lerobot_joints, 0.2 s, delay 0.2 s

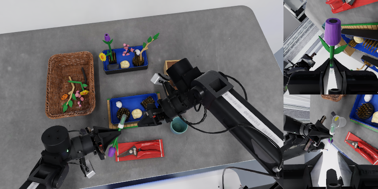R joints 26 103 91 -67 -52 13, 270 -23 218, -21 77 -60, 21 -57 -80, 30. L joints -20 76 30 18 50 160, 266 63 155, 27 -91 -31, 63 41 -65, 7. Camera 161 0 743, 36 -5 -93, -13 -99 0
{"right_j1.pos": 25.5, "right_j2.pos": 102.5, "right_j3.pos": 91.5, "right_j4.pos": -66.8, "right_j5.pos": -51.6, "right_j6.pos": 12.5, "right_grip.pos": 34, "left_j1.pos": -20.1, "left_j2.pos": 76.0, "left_j3.pos": 30.5, "left_j4.pos": 17.6, "left_j5.pos": 49.5, "left_j6.pos": 159.7, "left_grip.pos": 8}

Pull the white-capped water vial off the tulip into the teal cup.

{"right_j1.pos": 25.5, "right_j2.pos": 102.5, "right_j3.pos": 91.4, "right_j4.pos": -66.7, "right_j5.pos": -51.7, "right_j6.pos": 12.5, "right_grip.pos": 34, "left_j1.pos": -22.6, "left_j2.pos": 74.8, "left_j3.pos": 27.0, "left_j4.pos": 25.6, "left_j5.pos": 51.5, "left_j6.pos": 157.7, "left_grip.pos": 0}
